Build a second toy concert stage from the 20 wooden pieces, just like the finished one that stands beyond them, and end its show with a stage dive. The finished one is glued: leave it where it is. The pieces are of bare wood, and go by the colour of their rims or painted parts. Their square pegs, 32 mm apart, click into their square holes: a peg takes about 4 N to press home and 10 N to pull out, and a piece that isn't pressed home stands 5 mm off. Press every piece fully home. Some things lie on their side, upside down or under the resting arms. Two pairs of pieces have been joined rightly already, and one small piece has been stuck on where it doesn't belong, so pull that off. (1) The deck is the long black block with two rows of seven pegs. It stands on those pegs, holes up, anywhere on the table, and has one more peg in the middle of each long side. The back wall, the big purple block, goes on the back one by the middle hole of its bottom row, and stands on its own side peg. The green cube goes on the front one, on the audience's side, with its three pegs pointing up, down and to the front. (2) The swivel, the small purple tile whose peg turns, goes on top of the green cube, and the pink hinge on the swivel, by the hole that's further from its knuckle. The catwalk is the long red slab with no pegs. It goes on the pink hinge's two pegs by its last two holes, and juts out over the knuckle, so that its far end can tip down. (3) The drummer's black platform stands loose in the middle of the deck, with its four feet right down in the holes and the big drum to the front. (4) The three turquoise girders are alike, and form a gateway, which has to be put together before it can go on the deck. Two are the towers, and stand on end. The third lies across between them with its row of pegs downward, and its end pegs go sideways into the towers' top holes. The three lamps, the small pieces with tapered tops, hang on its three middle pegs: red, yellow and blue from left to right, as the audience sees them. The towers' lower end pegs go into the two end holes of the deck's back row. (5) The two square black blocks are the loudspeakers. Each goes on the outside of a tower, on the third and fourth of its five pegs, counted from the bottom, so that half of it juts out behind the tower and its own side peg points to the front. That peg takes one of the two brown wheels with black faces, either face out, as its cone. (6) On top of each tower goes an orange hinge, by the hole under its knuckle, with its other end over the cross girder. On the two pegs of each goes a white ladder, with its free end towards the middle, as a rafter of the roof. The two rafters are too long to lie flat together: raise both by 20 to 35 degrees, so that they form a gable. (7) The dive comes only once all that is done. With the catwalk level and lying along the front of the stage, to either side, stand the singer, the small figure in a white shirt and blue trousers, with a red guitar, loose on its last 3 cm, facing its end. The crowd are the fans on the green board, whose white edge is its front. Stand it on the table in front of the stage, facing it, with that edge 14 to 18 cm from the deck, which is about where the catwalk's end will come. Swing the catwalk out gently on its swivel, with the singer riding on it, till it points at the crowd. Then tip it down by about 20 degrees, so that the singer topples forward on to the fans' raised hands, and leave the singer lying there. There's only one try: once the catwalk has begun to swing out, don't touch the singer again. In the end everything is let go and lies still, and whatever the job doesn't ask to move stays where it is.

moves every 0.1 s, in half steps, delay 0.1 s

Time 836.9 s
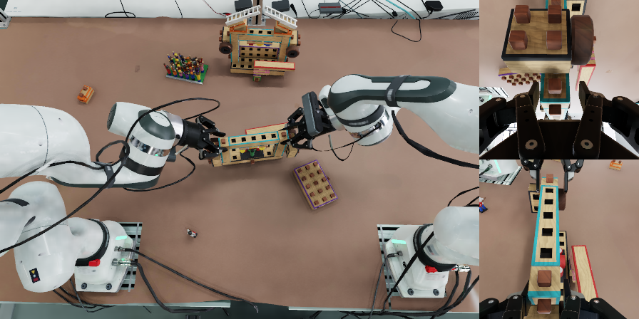C571 R527718346428569495489495599038e627593281 L482716341572569509487500599051e384591274

hold
hold
hold
hold
R520482498 L486466498500500500537
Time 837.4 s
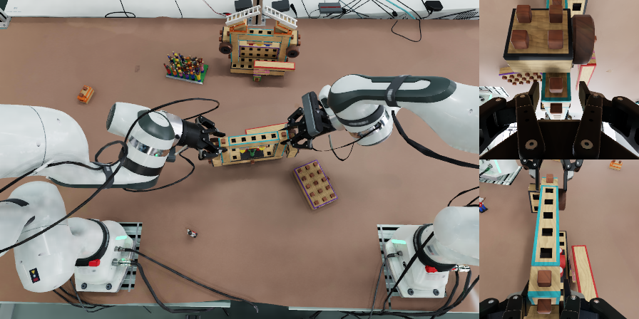C571 R527718346428569495489496599038e627593280 L482716340572569509487500599051e382591273

R538466500 L474432494500500500537
R578446509502502494500 L482390490510510502536
R616436515506502488500 L494358484518518502524
R654452525508504476500 L506366482536534502512
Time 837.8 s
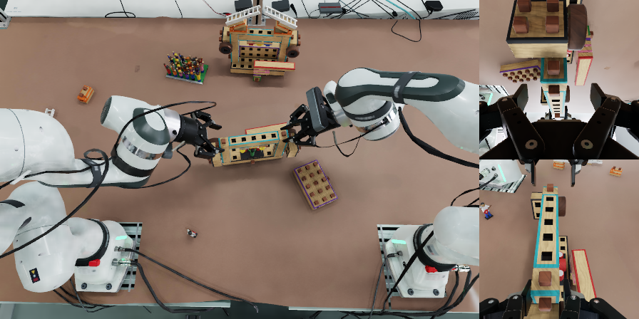C571 R532712347426567491487498599038e626592273 L482704341570571509490497599088e374591269

R678472533510504468500 L510388484548546506500
R684496535508504462500 L510424488558556510500
R682512533506504460500 L516450492562558516500
R676520535504502458500 L522466496564562519500
